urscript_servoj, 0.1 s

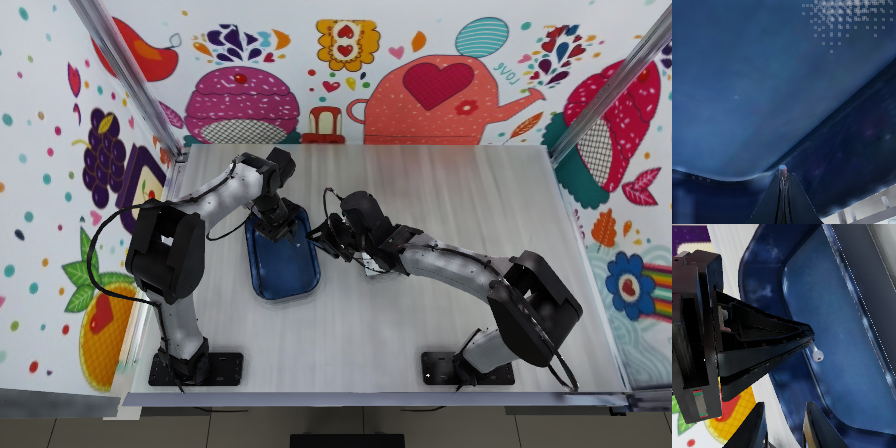R joints 45 91 51 0 -19 76, 267 43 138, 29 75 -60, -23 -55 -80, 20. L joints -25 112 83 -64 18 -73, 295 105 76, -18 -26 -95, 76 -65 4, 2. Camera -90 0 901, 46 -1 -89, 0 -100 1
servoj([0.7884, 1.5808, 0.8961, 0.0037, -0.3264, 1.3283]) # right
rq_move(204) # right
servoj([-0.4355, 1.9503, 1.4474, -1.1163, 0.3157, -1.2811]) # left
rq_move(249) # left

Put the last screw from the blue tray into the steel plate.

servoj([0.8071, 1.6040, 0.9077, 0.0355, -0.3153, 1.3470]) # right
servoj([-0.3976, 1.8935, 1.4516, -1.1305, 0.4669, -1.2768]) # left
rq_move(255) # left
